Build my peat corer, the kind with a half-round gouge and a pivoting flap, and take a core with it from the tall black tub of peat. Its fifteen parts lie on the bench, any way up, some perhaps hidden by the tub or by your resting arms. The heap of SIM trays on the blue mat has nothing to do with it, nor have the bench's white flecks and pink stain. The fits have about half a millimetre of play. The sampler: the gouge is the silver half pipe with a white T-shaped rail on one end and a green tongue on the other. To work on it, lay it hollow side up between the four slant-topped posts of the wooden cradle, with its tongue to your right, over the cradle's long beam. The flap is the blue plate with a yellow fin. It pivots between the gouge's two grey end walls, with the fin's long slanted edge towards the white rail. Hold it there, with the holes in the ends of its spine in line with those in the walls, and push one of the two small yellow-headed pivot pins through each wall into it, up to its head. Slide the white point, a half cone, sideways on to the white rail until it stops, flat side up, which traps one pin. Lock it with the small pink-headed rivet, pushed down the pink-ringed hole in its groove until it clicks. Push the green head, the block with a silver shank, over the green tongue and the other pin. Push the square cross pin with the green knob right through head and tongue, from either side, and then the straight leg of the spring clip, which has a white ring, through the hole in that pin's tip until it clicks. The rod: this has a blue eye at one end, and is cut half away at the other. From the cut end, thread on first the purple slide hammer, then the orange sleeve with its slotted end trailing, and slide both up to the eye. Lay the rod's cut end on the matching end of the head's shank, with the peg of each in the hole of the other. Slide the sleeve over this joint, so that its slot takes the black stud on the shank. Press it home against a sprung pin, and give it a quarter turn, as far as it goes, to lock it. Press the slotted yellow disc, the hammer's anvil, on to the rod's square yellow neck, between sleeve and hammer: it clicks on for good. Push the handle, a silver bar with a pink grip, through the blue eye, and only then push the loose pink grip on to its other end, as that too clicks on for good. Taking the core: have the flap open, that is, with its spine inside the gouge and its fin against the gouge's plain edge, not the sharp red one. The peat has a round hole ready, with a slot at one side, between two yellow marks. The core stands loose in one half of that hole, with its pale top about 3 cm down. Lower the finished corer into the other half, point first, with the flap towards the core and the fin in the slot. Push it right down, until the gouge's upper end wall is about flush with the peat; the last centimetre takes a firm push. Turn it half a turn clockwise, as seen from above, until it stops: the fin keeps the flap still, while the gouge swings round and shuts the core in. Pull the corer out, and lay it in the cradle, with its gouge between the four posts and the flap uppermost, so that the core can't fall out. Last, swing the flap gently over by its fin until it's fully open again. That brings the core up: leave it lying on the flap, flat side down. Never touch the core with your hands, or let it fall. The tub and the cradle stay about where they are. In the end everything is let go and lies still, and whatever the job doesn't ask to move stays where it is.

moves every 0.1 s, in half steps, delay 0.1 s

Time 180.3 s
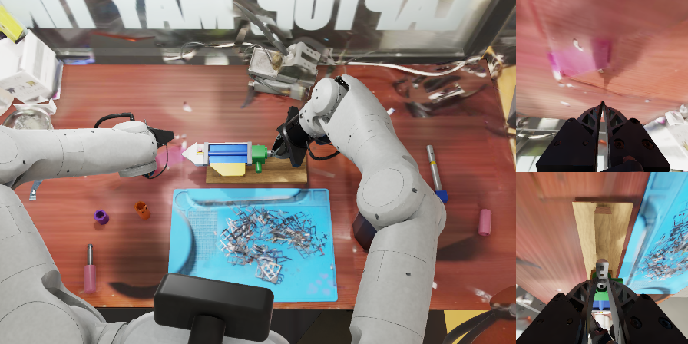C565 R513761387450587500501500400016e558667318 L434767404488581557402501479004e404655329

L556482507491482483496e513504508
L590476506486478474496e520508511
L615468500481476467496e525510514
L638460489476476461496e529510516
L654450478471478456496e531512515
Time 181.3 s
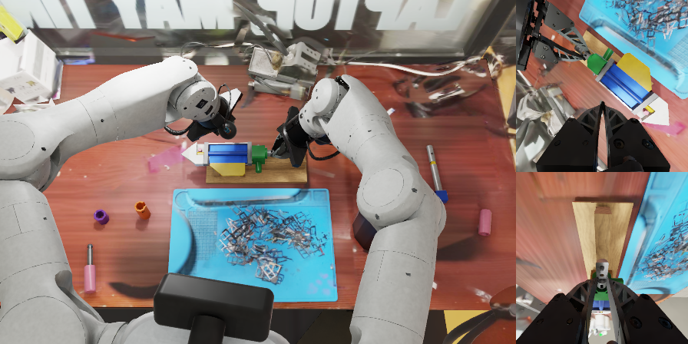C565 R513761387450587500501500400016e558667318 L496741394534593516430536439004e414659334

L559460479487500480496e511506504
L525486490495500493496e504504501
L507498495
L504500497
L504500497
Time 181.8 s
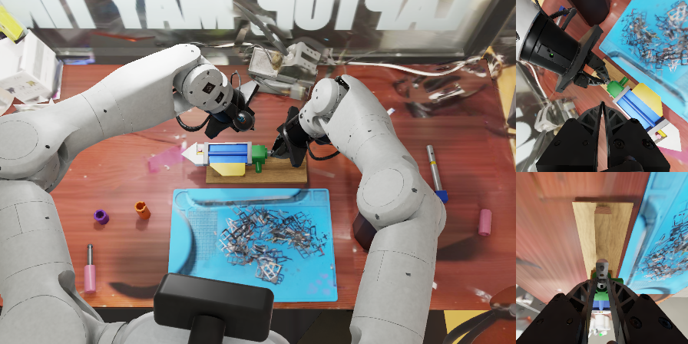C565 R513761387450587500501500400016e558667318 L503736391541591510432538437004e416660335

L504502497
L503502495
L504500497
hold
hold
hold
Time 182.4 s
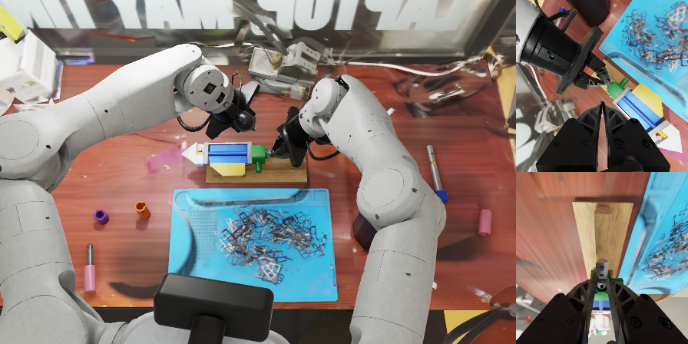C565 R513761387450587500501500400016e558667318 L503736391541591510432538437004e416661335

hold
L504504497495494497496e498506500
L512512496484480486496e498520498
L520524497470464474496e495540497
L520534499457452468496e495554495
L515542504450444465496e495562491
L505544509448440468496e492564487
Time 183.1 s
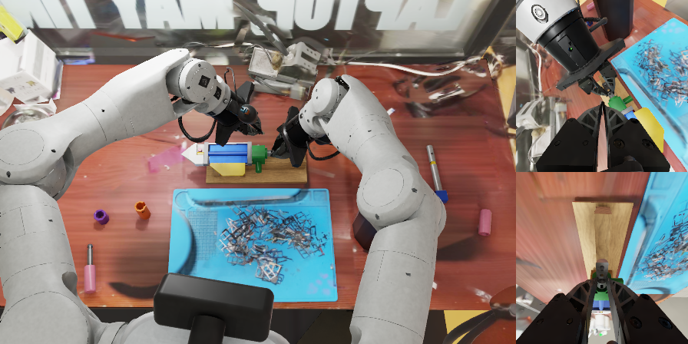C565 R513761387450587500501500400016e558667318 L509741391560580502467526409004e416669334

L493546509449444473496e492560485
L489540510458456478496e494548487
L491528507476474488496e496530490
L492514503491490495496e497512494
hold
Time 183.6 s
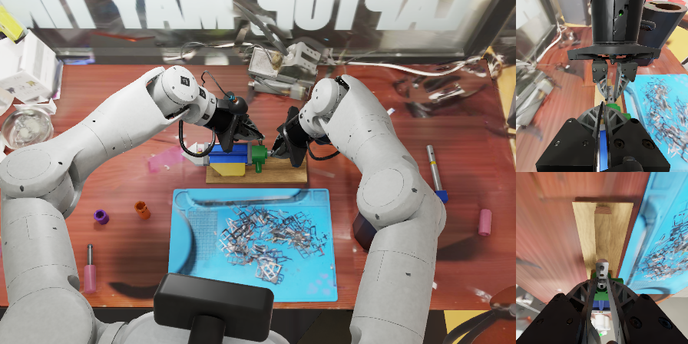C565 R513761387450587500501500400016e558667318 L508748392571570500500500400004e415679332

L496500503
L496502503
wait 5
L498502500500500502496e498498500
L492504499501500506496e498498500
L490504500501500508496e498498500
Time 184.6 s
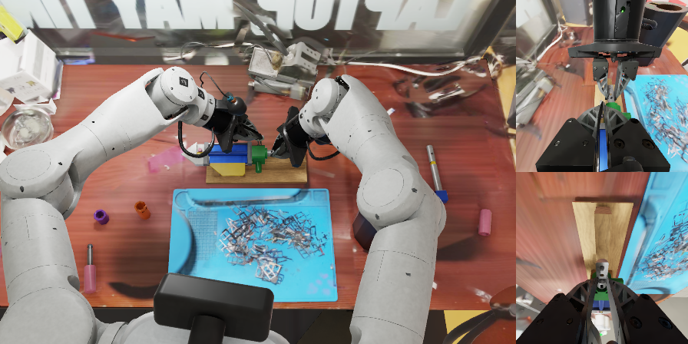C565 R513761387450587500501500400016e558667318 L507749392570571501501500400004e415679332

L496500501e500498500
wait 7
L500502498
L498506498
L498506500
L498508500
L500508500
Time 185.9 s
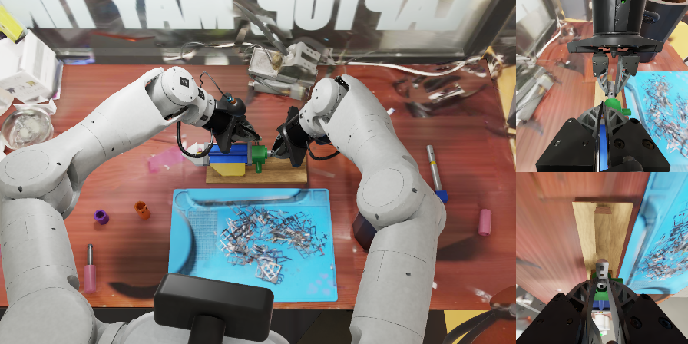C565 R513761387450587500501500400016e558667318 L506750393569573501501500400004e414679332

L502510498
L502510498
L500510500
L500510500
L502510500
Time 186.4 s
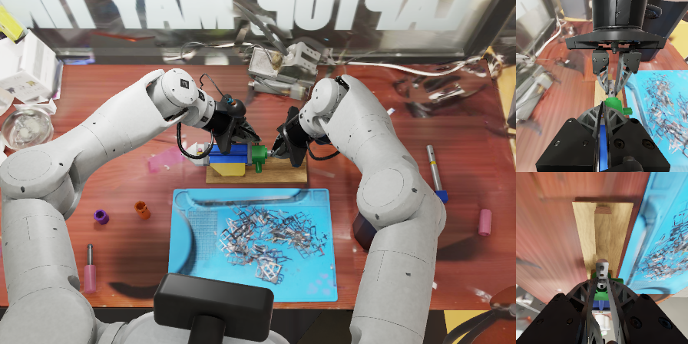C565 R513761387450587500501500400016e558667318 L506751393569572501501500400004e415680332

L500512498
L500510498
L500510498
L500510500
L500512500
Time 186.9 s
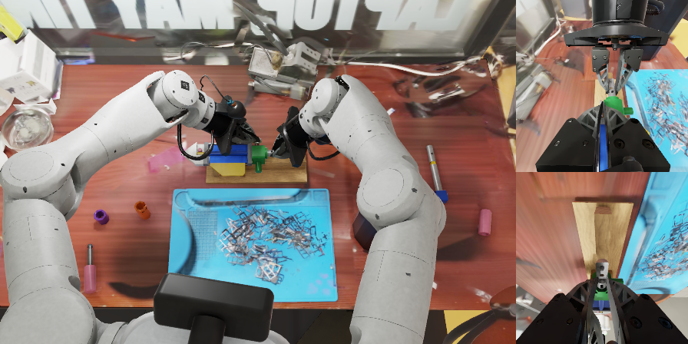C565 R513761387450587500501500400016e558667318 L506753393569572501501500400004e415681331

L500510498
L500510498
L502508498
L502510498
L500508498
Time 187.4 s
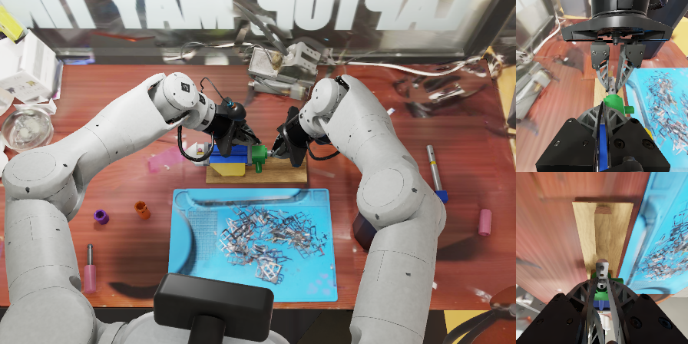C565 R513761387450587500501500400016e558667318 L506754393569572501501500400004e416681331

L500506498
L500506498
L500506498
L500506498
L500506498
L500506498
L500506498
L500506498
L500502500
L500500500
R500500500500500500514 L500500500500500500514
R500500500500500500510 L500502500500500500507
R500500500500500500507
hold
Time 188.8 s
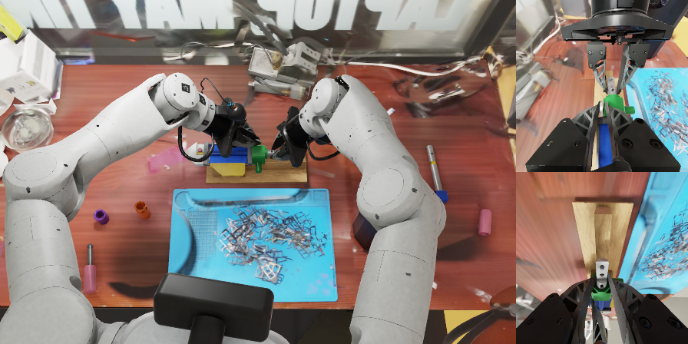C565 R513761387450587500501500400026e558667318 L506755393569572501501501400011e416681331

hold
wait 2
R508484501 L488486500
R518470499 L476474500
R525460502500502500519 L466466503500500500533
R522462501500502500519 L468464503500498500533
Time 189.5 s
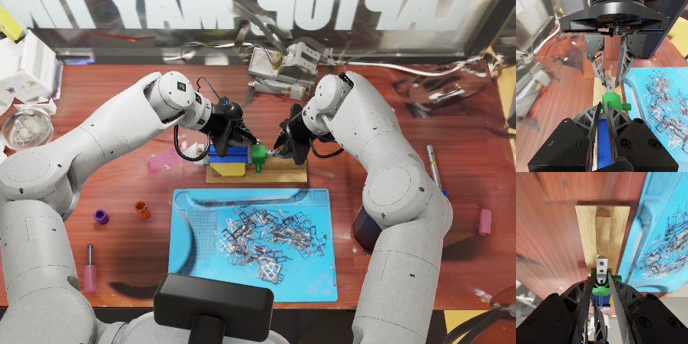C565 R516756387450587500500500400034e560665318 L502751392569573500500500400024e413680331

R512478500500500500510 L481476505502498500520
R504492499 L493488505
L498494502
L500496502
L498496502
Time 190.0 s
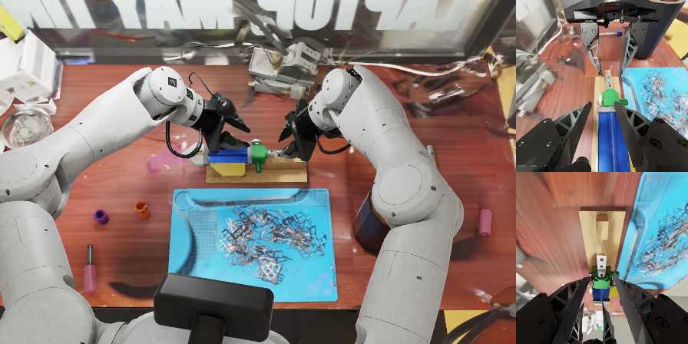C565 R517753387450587500500500400044e563661317 L500749392569573501501501400043e410678330

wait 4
R518500511502510500500e510496496
R570496534504534497500e530486487
R652494553503566493500e559474475
R727494556502592488500e579466459
R784500529500606484500e588462444
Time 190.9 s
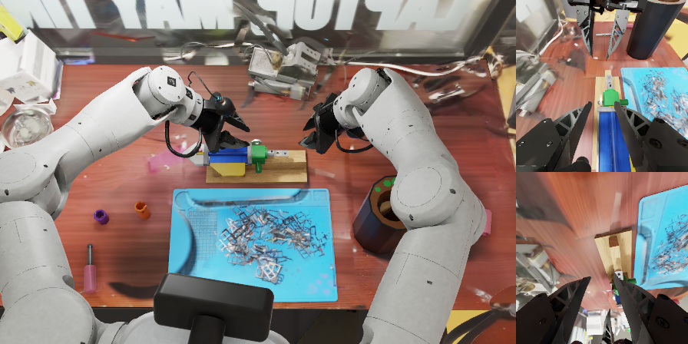C565 R544752398459588523457503410044e573657311 L500748392569573501501501400043e410678330

R812506478495610483500e591464433
R810514421487606482500e584468426
R763520384481592485500e570476428
R692522379482570489500e552486441
R608516412487542494500e531492463
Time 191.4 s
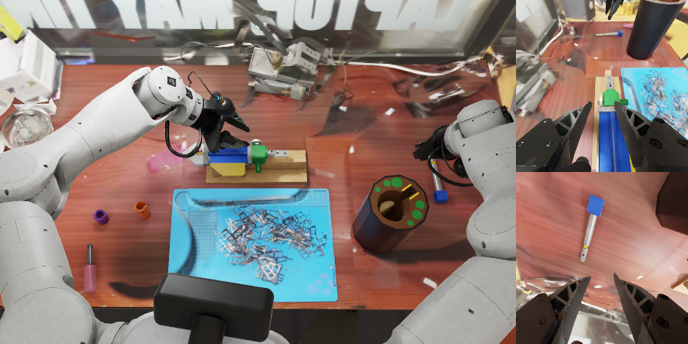C565 R614755380500595533403509476044e590651297 L500748392569573501501501400043e410678330

R539508462494516499500e512498484
R507502491
R501502496
R503502495
R501502496
R501502496
hold
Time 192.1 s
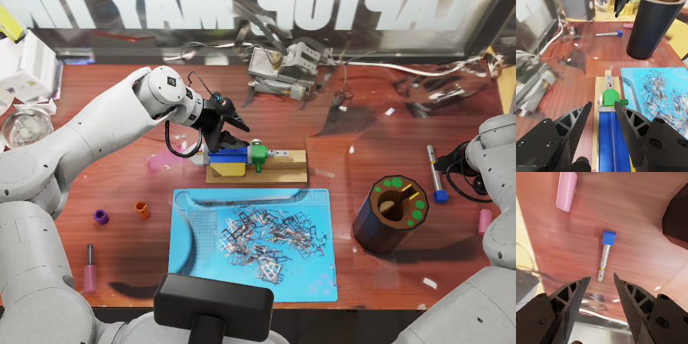C565 R619756375503595530402508483044e594650293 L500748392569573501501501400043e410678330

hold
R500530474495508505500e502508498
R498582421486526512500e507522495
R501598401482530513500e511526490
R500558437489514506500e507514495
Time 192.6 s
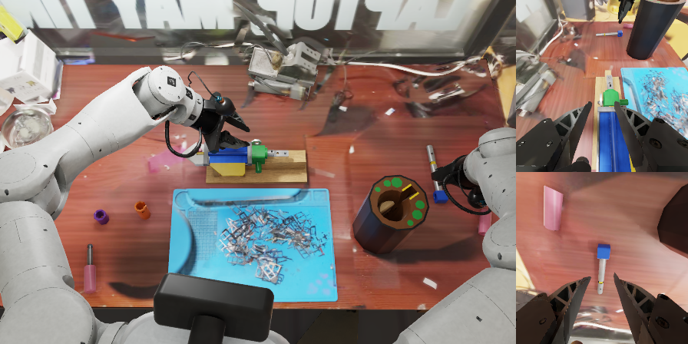C565 R619768364500597523400501497044e594652293 L500748392569573501501501400043e410678330

R500514486
hold
hold
hold
R499518508e495520509
R499556518e487558522
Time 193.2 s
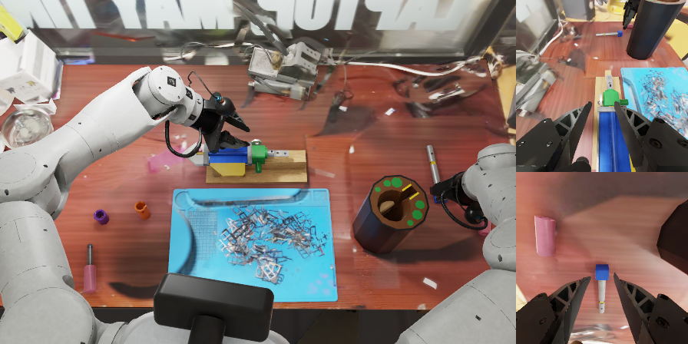C565 R619770362500597522400501498044e595655293 L500748392569573501501501400043e410678330

R496570513e483570523
R496542503e492540511
R500512500
hold
hold
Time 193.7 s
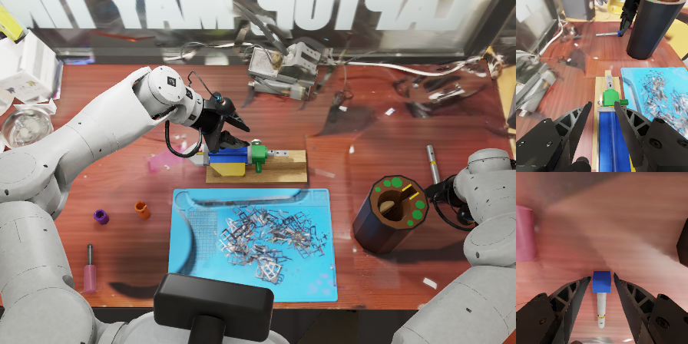C565 R619779364500598522400501498044e593663295 L500748392569573501501501400043e410678330

hold
R500500500500500500460
R500500500500500500460
R500500500500500500471
R500500500500500500475
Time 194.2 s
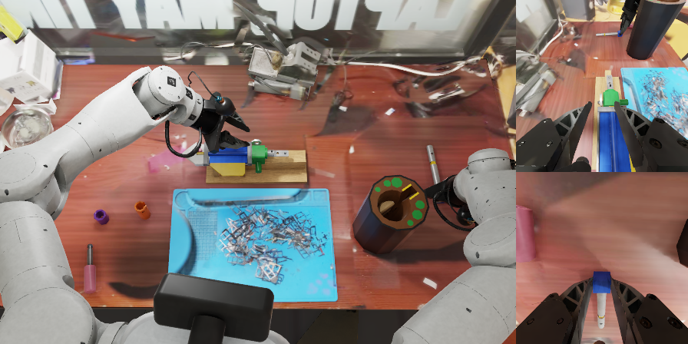C565 R619779364500598522400501498026e593662295 L500748392569573501501501400043e410678330

R500500500500500500475
R500500500500500500475
R500454500
R500410500
R503430508
R501476504
R501502494
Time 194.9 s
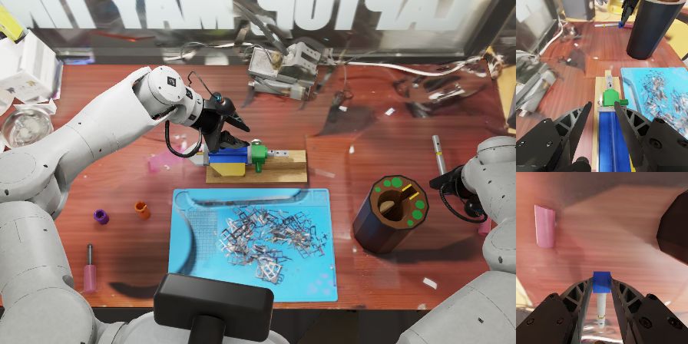C565 R618768365500597522400501498026e595655292 L500748392569573501501501400043e410678330

hold
hold
hold
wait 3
R495482519505496503490e500498498
R486450553515488506490e503492493
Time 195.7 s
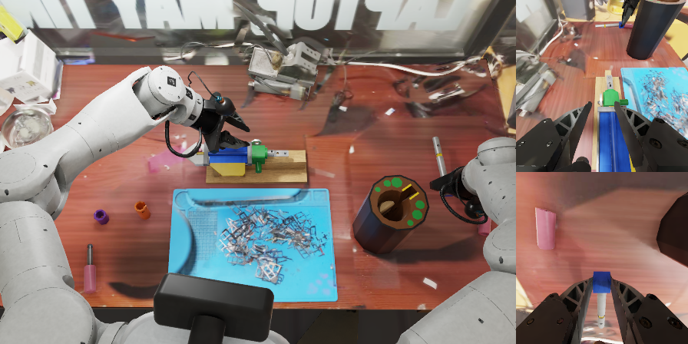C565 R618768364499597522400500497026e595654292 L500748392569573501501501400043e410678330

R488438563521488505490e505488491
R494462537513494504490e503492495
R499490508
hold
hold
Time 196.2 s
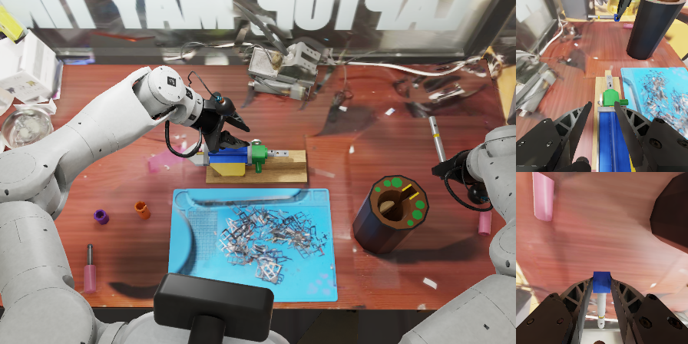C565 R616759373494595531401497490026e595653291 L500748392569573501501501400043e410678330

hold
R490496514502496500490e497500505
R462482544508478499490e487498518
R420464581516454498490e473494535
R380452598518434497490e459492549
R346450591516418498490e448494557
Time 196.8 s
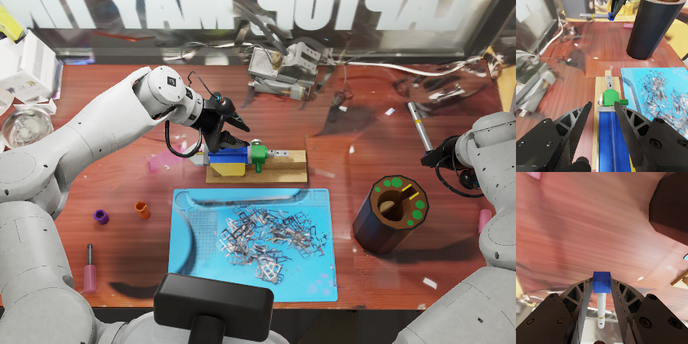C565 R602753386485592536408501460026e590653297 L500748392569573501501501400043e410678330

R326452568512408496490e439494560
R323462536503402493490e432496557
R339472503494402489490e429500554
R370480482490412485490e432500545
R406486470488424486490e439500536
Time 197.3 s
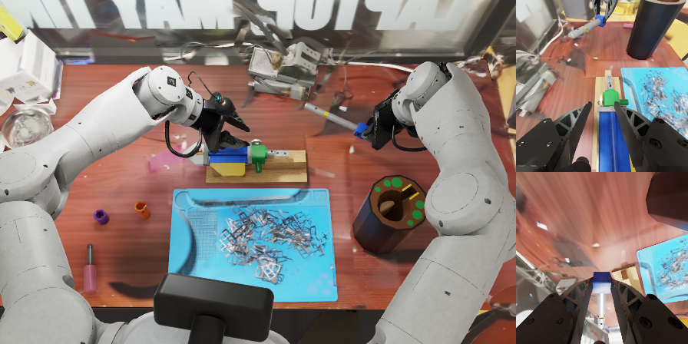C565 R560745392469594513472504404026e576652310 L500748392569573501501501400043e410678330

R439490471488442486490e451502526
R469496483492468489490e472502515
R485498496498488498490e489500506
hold
hold
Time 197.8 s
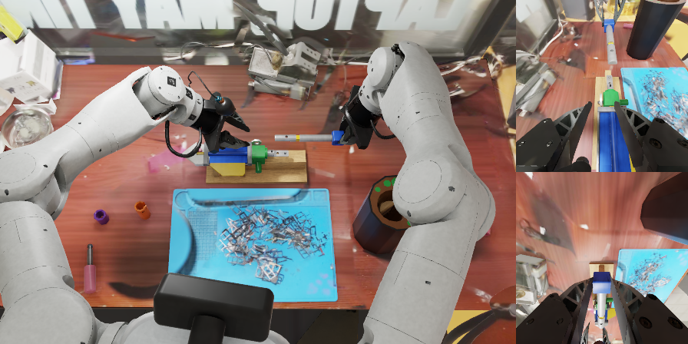C565 R552743388473596499500499400026e567652314 L500748392569573501501501400043e410678330

hold
hold
L502500498498500502500e503496504
L503498493499502508500e505482507
L504498485503504518500e506462513
L495498481504506526500e508444515
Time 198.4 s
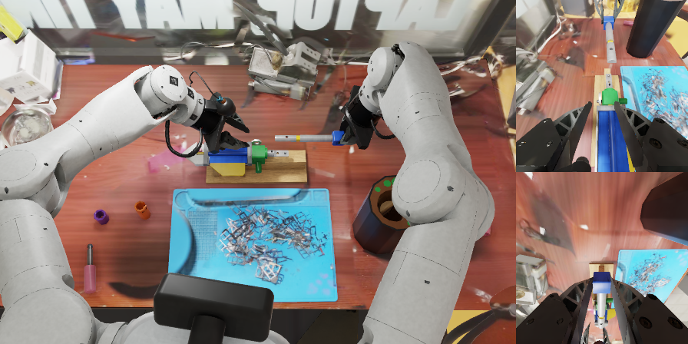C565 R552743388473596499500499400026e567652315 L500749391564577501501501400043e411673331

L476498477503506534500e508428515
L453500481504500542500e508416513
L427500485507498545500e507410507
L401500489508496549500e504408499
L381496492508490549500e503412493
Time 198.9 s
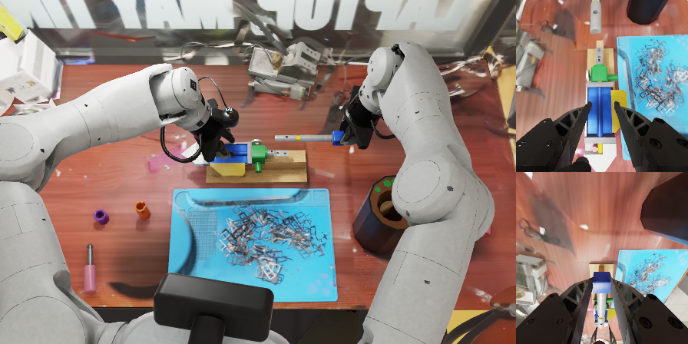C565 R552743388473596499500499400026e567652315 L484751385531595504501503400043e412656333

L378488495507488545500e502418488
L382482498506488540500e500430486
L407482498507490529500e500446486
L441486499505494517500e500466490
L476492500501498508500e501486496
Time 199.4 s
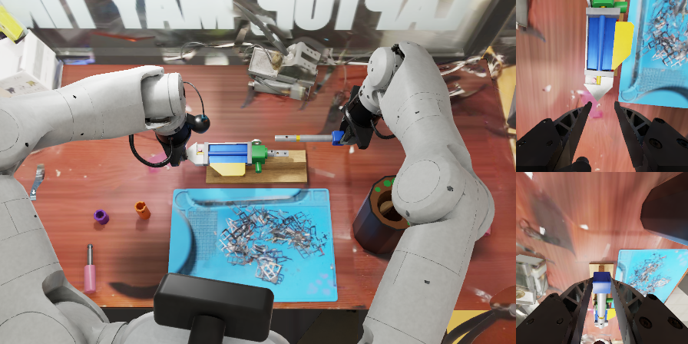C565 R552743388473596499500499400026e567652315 L459749384501600510509510401043e412641330

L494496501
hold
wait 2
L475510494499498504500e493500497
L414538469496492513500e476502488
L344568431492486524500e452504475
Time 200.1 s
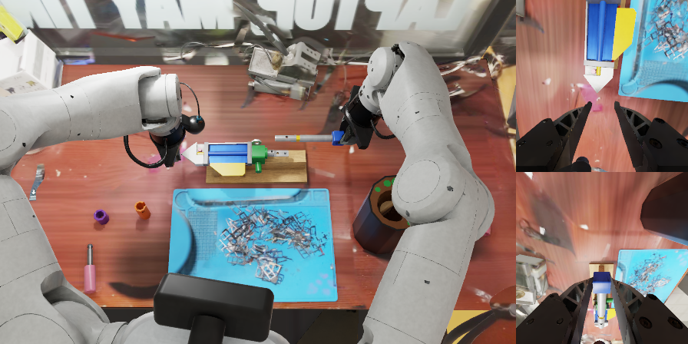C565 R552743388473596499500499400026e567652315 L454750383498600509510510401043e410639329

L307582392486482528500e438506467
L316578369484482527500e438508463
L352562369483484521500e446510466
L411538407488490512500e464508475
L464514461495496505500e484502488
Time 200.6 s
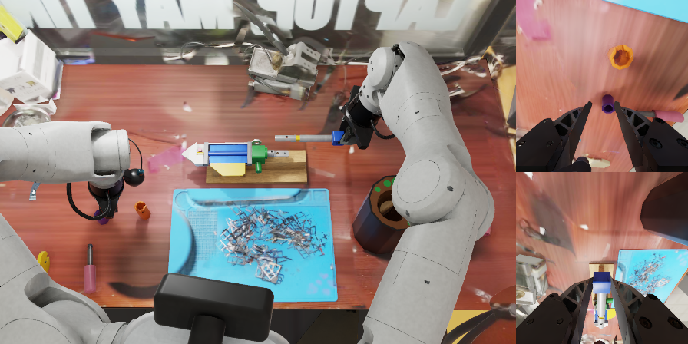C565 R552743388473596499500499400026e567652315 L412768354475597495522501402043e398641322

L491502493
hold
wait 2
L494516499e503508506
L483546497e511524517
L480556491e513530518
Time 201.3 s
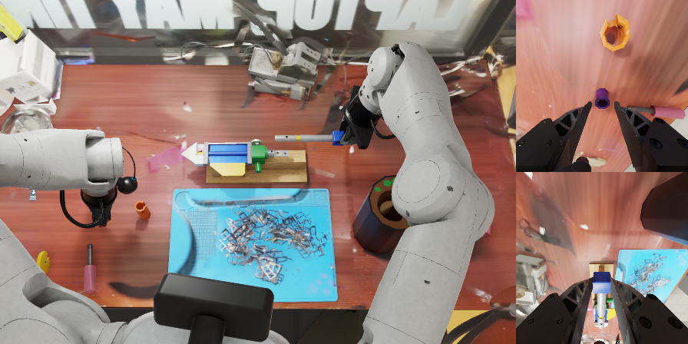C565 R552743388473596499500499400026e567652315 L410772354476597496522501402043e397642322

L486534488e508518511
L497510494
hold
hold
hold
L500502498500500500460
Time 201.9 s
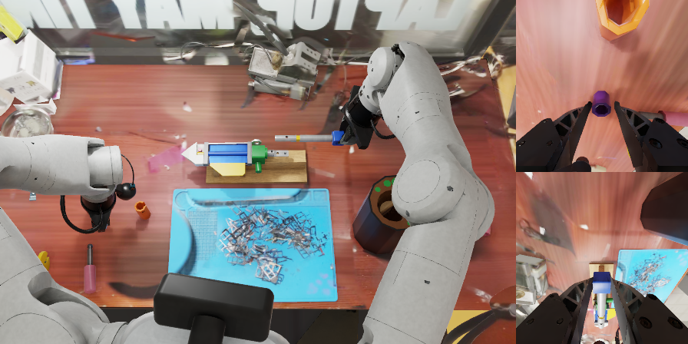C565 R552743388473596499500499400026e567652315 L408776353475597495522500402043e398645324

L500502498500500500460
L500502498500500500471
L500500498500500500473
L500500498500500500473
L500500498500500500473
L500456498
L500410498
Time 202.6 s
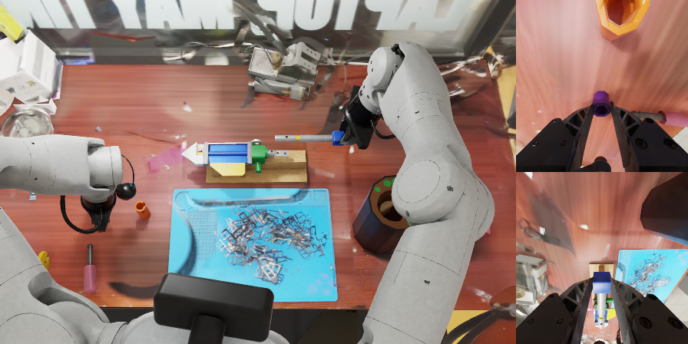C565 R552743388473596499500499400026e567652315 L408774351474596493522499403028e398644323

L502430512
L502474516
L498498502
hold
hold
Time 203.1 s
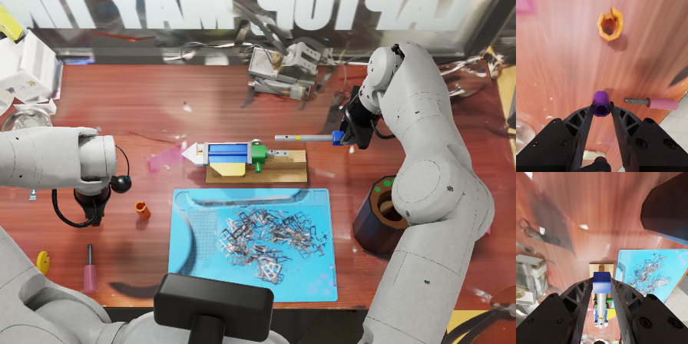C565 R552743388473596499500499400026e567652315 L408765352475597495522500403028e397637320

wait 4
L521494519501496494490e505500503
L576476561504490475490e514498512
L647450609507486454490e525498520
L687422633509486442490e534500525
L685408621509490442490e532502525
L626428580506496461490e523502517
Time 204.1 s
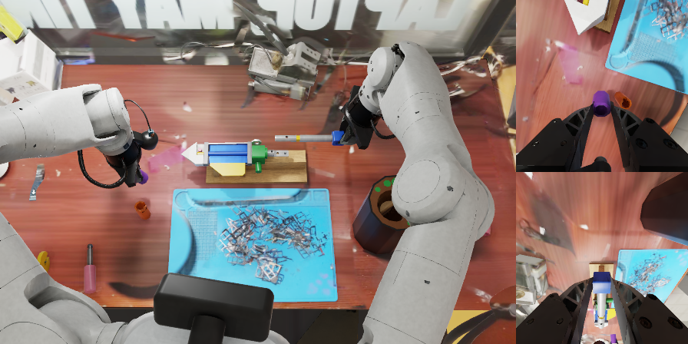C565 R552743388473596499500499400026e567652315 L444750376515599499532494405028e400637323

L554470532501500484490e511502508
L513496504
L504502497
hold
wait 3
L514502502499500496490e503504504
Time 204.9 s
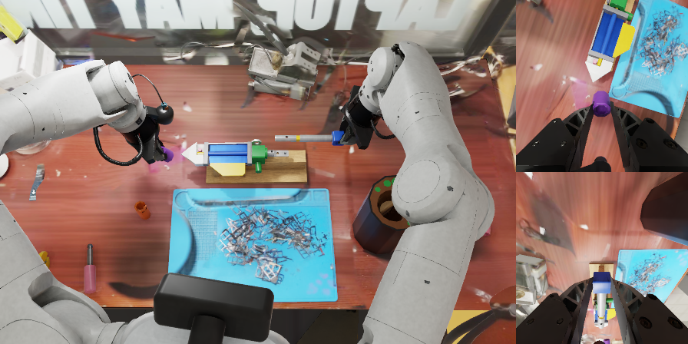C565 R552743388473596499500499400026e567652315 L451747380522597499532492405028e404639325

L549506504495502483490e512518514
L594510506489504465490e522538527
L629512508484504452490e534560535
L651508509485504442490e540580538
L657500508486502433490e544596536
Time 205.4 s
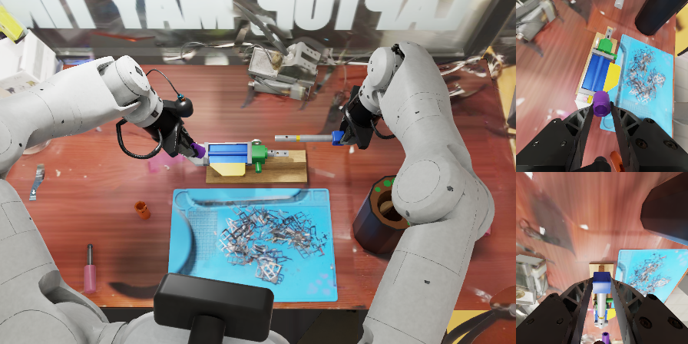C565 R552743388473596499500499400026e567652315 L478746383555583491522474406028e409649330

L649494507485502428490e545606527
L623492509489500429490e545612517
L593494510492494436490e539608504
L562498507496492448490e530594495
L535502507498492460490e523572492
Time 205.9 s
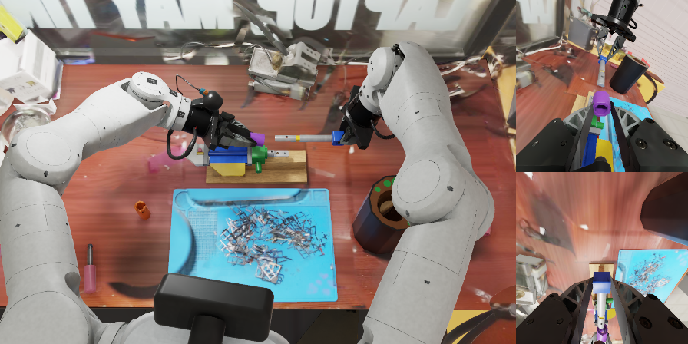C565 R552743388473596499500499400026e567652315 L507740387593535488502461408028e419672335

L517506503498494476490e515546494
L506508499499496492490e505518495
hold
hold
L496498503
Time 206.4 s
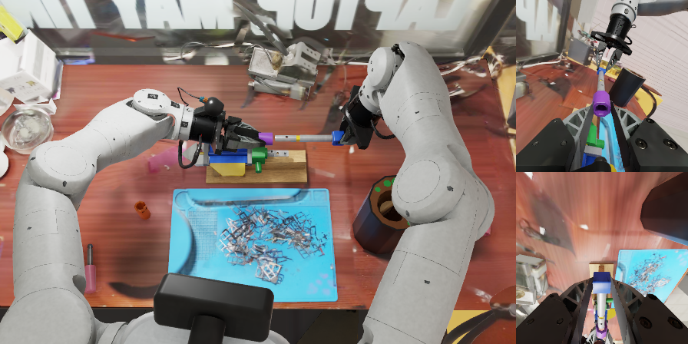C565 R552743388473596499500499400026e567652315 L510741387596525490501460408028e421680334

L496498503
hold
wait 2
L502500500
L506500499
L508500499
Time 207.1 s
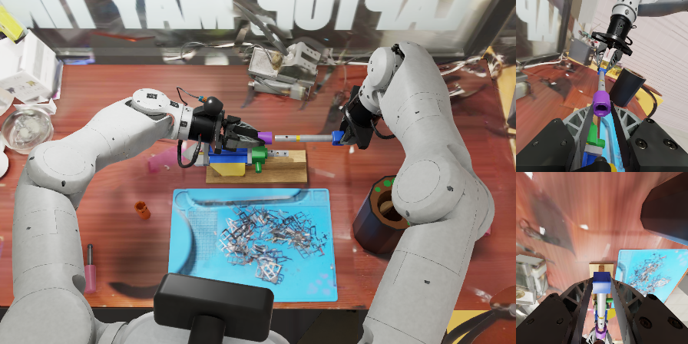C565 R552743388473596499500499400026e567652315 L509741387596525491501460408028e421680334

L508500499
L510500498500502498490
L510500498
L508502497
L508502499
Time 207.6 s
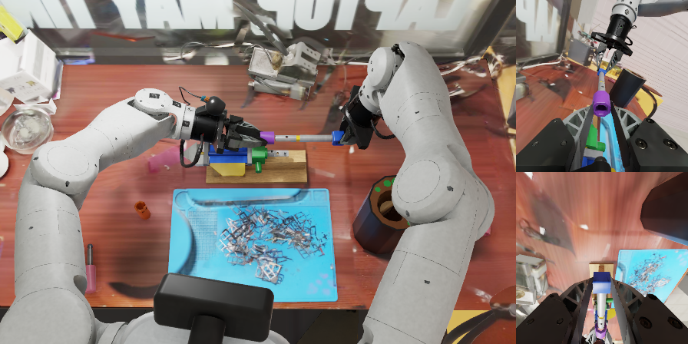C565 R552743388473596499500499400026e567652315 L511741387596524490501460408028e422680334

L510500498
L512500498
L510500498
L510500498
L510500498
